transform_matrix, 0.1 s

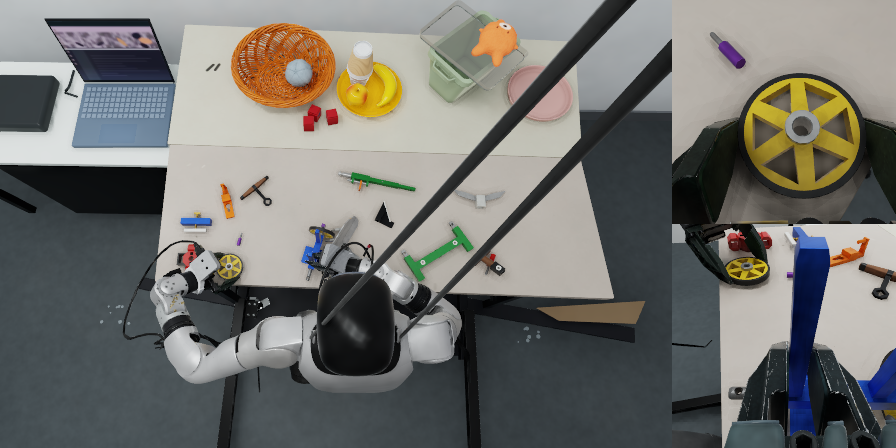R 191 96 73, 26 90 -36, 96 -26 4, 10. L 182 304 12, 46 -62 -64, -81 -58 -1, 68. Camera -37 39 1046, 31 0 -95, 1 -100 1
right matrix: 0.060 0.964 0.259 0.191 0.354 -0.263 0.897 0.096 0.933 0.038 -0.357 0.073; gripper: 0.010
left matrix: 0.363 -0.811 0.458 0.182 -0.523 -0.584 -0.621 0.304 0.771 -0.014 -0.637 0.012; gripper: 0.068

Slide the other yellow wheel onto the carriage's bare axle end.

right matrix: 0.050 0.966 0.255 0.192 0.351 -0.256 0.901 0.098 0.935 0.044 -0.352 0.075; gripper: 0.000
left matrix: 0.357 -0.814 0.459 0.182 -0.526 -0.581 -0.621 0.304 0.772 -0.020 -0.635 0.015; gripper: 0.028
